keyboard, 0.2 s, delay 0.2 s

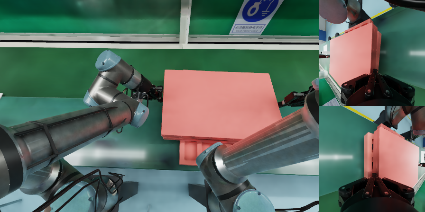R 527 639 302, -56 83 4, -82 -56 5, 0. L -12 638 337, 56 83 -3, -83 56 4, 0. Camera 754, -2 90 43, 100 3 0

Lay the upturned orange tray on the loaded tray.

R> d2 s1 L> d2 s1
